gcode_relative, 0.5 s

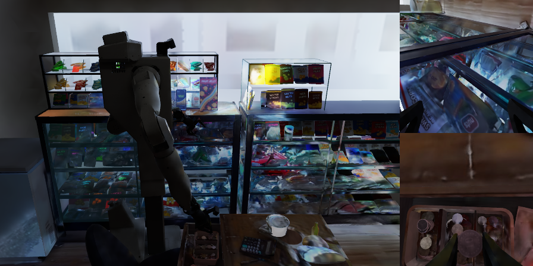R 292 -552 -353, 55 -2 -83, -15 -99 -8, 26. L 352 248 -100, 75 1 -66, -66 1 -75, 89. Camera 62 -1807 640, 13 93 -34, 99 -14 0

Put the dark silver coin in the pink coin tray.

T1 G91 G1 X2.5 Y-27.0 Z-62.2 A0.4 B0.7 C-1.3 S21.2
T2 G91 G1 X0.0 Y0.0 Z0.0 A0.0 B0.0 C0.0 S89.0
